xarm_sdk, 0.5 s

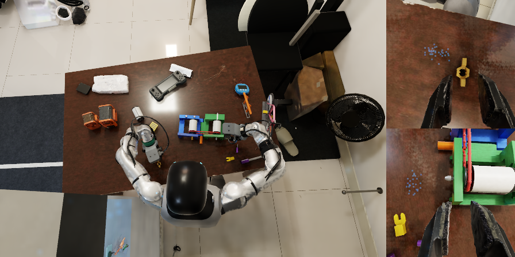R 293 -158 87, 8 63 -77, 100 -10 2, 22. L 173 179 47, -60 -22 -77, -34 94 0, 31. Camera 1 -12 1078, 31 2 -95, 1 -100 -1
right.set_servo_cartesian([293.1, -157.8, 86.6, 178.4, -39.2, 85.6])
right.set_gripper_position(236)
left.set_servo_cartesian([173.0, 179.0, 46.8, -180.0, -39.9, -160.4])
left.set_gripper_position(340)

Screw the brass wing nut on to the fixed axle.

right.set_servo_cartesian([280.3, -137.7, 97.3, 179.2, -59.5, 83.7])
right.set_gripper_position(238)
left.set_servo_cartesian([173.2, 178.8, 46.9, -180.0, -39.8, -160.4])
left.set_gripper_position(343)
